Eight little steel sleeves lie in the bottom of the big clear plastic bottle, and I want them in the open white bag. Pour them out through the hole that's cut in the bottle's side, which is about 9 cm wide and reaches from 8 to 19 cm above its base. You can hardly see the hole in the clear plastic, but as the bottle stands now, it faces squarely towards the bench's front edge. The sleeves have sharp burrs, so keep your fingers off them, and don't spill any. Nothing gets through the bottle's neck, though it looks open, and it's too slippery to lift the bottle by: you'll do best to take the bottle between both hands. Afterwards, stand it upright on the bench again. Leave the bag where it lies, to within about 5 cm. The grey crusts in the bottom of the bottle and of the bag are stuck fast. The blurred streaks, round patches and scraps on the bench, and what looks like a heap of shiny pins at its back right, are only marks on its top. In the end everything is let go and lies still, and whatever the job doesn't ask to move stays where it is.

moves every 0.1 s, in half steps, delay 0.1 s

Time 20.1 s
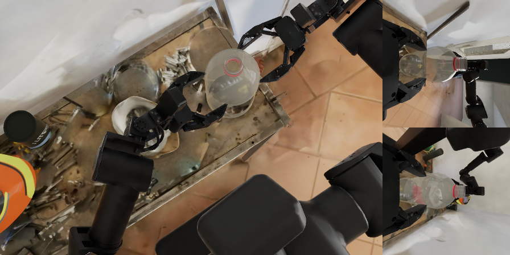C580 R533789337425542450444499583088e632756300 L519791327574543552557501418088e450784216

R500512488 L508502495
R500512488 L509502496
R500512488 L509502496
R500512488 L509502496
R500512488 L509502496
R500512488 L509502496
R500512488 L509502496
R500512488 L509502496
R513512498497498498516 L496502486499502497515
R526512506497498498516 L484502476499502497515
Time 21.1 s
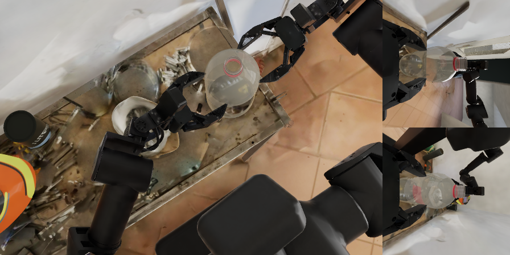C580 R534790337425542449443499582089e632756301 L519791326575542551557501418088e449784215

R534498520498500499513 L467494473500500500513
R533484527500502500507 L466486475500500500506
R528482523 L470484480
R524486519 L477490484
